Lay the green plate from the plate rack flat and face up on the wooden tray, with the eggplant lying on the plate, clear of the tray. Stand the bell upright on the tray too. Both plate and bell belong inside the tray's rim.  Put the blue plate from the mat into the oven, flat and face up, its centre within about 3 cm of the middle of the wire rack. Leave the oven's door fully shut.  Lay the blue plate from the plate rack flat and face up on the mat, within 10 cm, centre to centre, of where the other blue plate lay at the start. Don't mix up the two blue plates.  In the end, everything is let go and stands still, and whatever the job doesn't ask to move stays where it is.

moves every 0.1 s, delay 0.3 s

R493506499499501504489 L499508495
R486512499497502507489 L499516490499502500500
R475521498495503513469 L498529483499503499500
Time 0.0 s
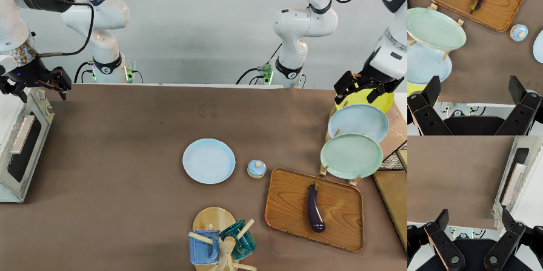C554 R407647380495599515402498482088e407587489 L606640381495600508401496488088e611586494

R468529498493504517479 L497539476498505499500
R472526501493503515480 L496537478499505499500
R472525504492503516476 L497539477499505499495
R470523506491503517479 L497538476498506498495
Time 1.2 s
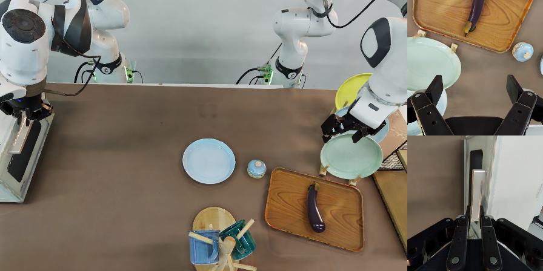C554 R385667377458591504409459493016e407586492 L603666367495600506400495496083e611590482

R486518505495501505500 L499538476497506496493
R487516504496500503500 L498540475498507496500
R489512503497500502500 L498534478498506497500
R491507502497500502500 L498535476498506497500
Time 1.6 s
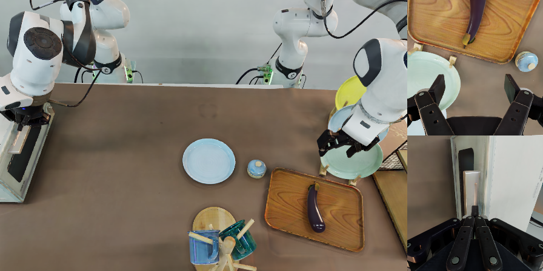C554 R380674377449586502414449496000e407586492 L603675361495600505400495499078e611592477

R493502501497500501500 L499536473498506497500
R495500500497500501500 L499538470497507497500
R495498500497500501500 L499530474498506497500
R495498500497500501500 L498529474498506497495
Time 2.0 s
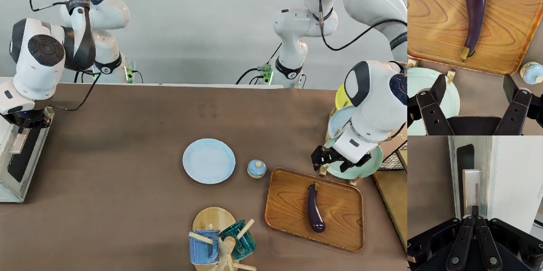C554 R378678378448585501415448497000e406586492 L602687356496600504400496504076e611596471

R495498500497500501500 L498526475498505497495
R496499501 L498524475497505497495
R497498502 L499522477497505497500
R499498503 L499519480498505497500
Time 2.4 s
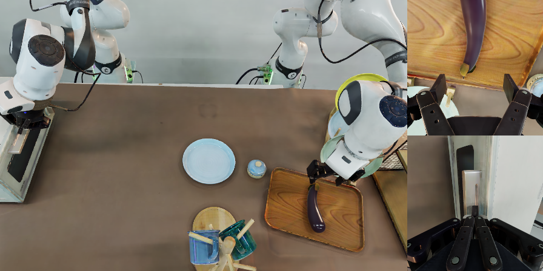C554 R377678378448585500415448497000e406586492 L601697350497600503400496508073e611600464

R500497503 L500515482498504497500
R501497502 L500510485498503497500
R501499501 L500508486498503497500
L500507487498503497500
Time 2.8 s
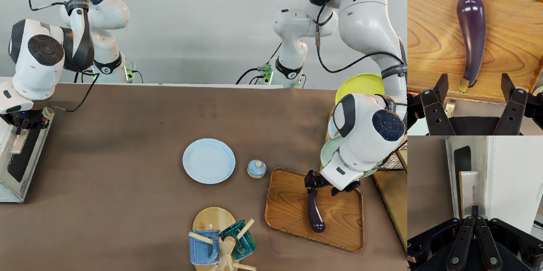C554 R376678378447585499415447498000e406586493 L600703346497600502401497510071e611604460

L500508488498503497500
L500509487498504497500
L500509487498504497500
L500507489498503497500
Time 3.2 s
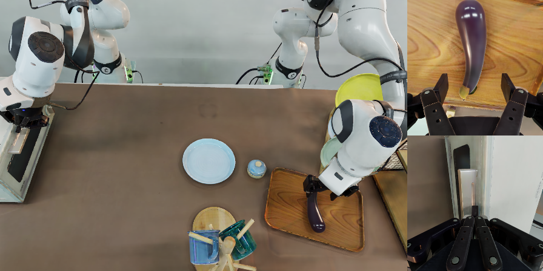C554 R376677378447585499415447498000e406585494 L600706344498600502401497511071e611606458

L500504490498503497500
L501502492498502498500
L501500492498502498500
L501500493499502498500
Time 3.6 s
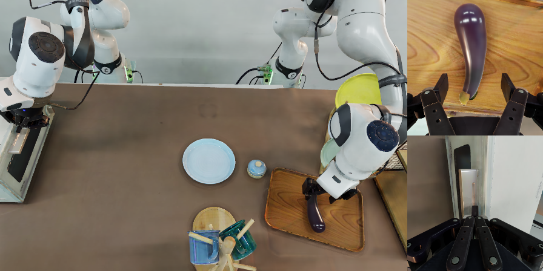C554 R377677378447585499415447498000e406585494 L600708343498600502401498512071e610607456

L501500493499502498500
L501500494499502498500
L500501496
L500501497
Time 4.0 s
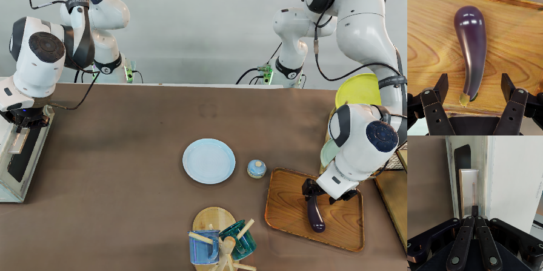C554 R377677378447585499415447498000e406585494 L600708342498600501401498513071e610607456

hold
hold
hold
hold
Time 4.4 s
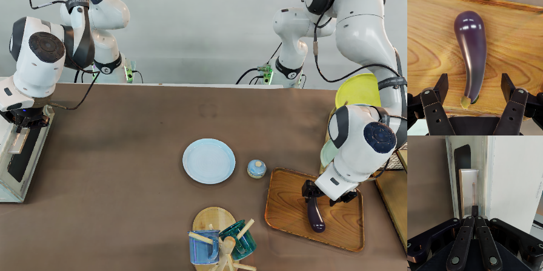C554 R377677378447585499415447498000e406585494 L600709341500600500401500514071e610608455

hold
hold
hold
hold
hold
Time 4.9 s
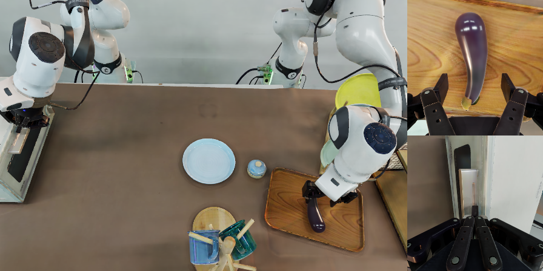C554 R377677378447585499415447498000e406585494 L600709340500600500401500514071e610608455

hold
R500498499
R500499499 L500508501
R500500499 L500516501
R500502499 L500524501
R500503500 L500531502
R500504500 L500533502
R500504500 L500532502
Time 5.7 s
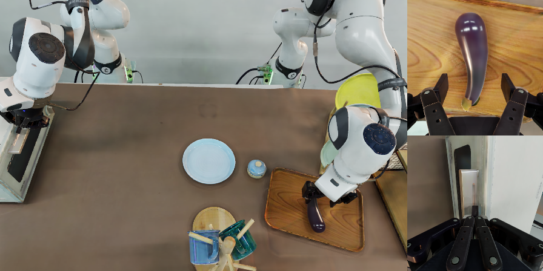C554 R377677378447585499415447498000e406586494 L600710340500600500401500514071e610609455

R500504499 L500526502
R500503499 L500521502
R500503499 L501513502
R500503500 L501507503
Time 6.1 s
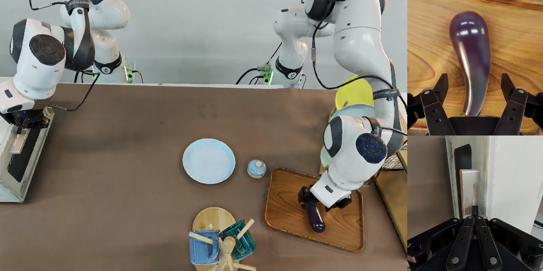C554 R377678378447585499415447498000e406586493 L600719340500600501401500514071e610611452

R500504500 L501503503
R500504500 L501501503
R500504500 L500501503
R500503501 L500501503
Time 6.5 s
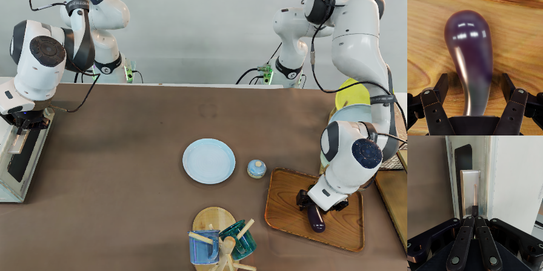C554 R376679378447585499415447498000e406586493 L600723340500600501401500514071e610613451

R501503501 L500501503
R501503501 L500500503
R500503501 L500499503500500500460
R500503501 L500498502500500500460
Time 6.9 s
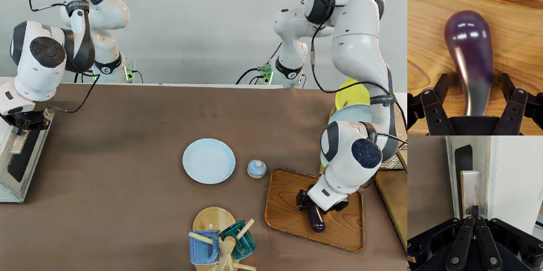C554 R376679378447585499415447498000e406586492 L600723340500600500401500515071e610613451

R500503502 L500498502500500500460
R500503502 L500499502500499500460
R500503502 L500501503501499500463
R500503502 L500501503501499500467
